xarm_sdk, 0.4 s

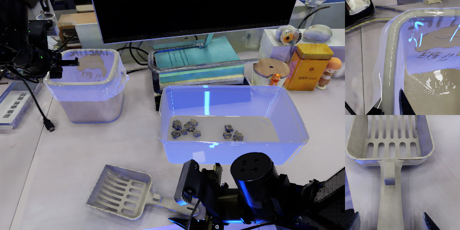R 193 -1 20, 30 80 -52, 94 -35 0, 52. L 526 288 131, 66 -2 -75, -6 -100 -2, 10. Camera 4 18 473, 70 -4 -71, -8 -100 -2
right.set_servo_cartesian([192.7, -0.6, 20.2, 179.8, -59.0, 69.9])
right.set_gripper_position(507)
left.set_servo_cartesian([525.5, 287.7, 130.6, -178.6, -41.6, -4.2])
left.set_gripper_position(98)

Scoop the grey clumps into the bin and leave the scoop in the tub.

right.set_servo_cartesian([196.5, 9.2, 12.1, 179.1, -60.1, 70.9])
right.set_gripper_position(120)
left.set_servo_cartesian([459.2, 224.5, 132.7, -179.8, -41.6, -5.2])
left.set_gripper_position(0)
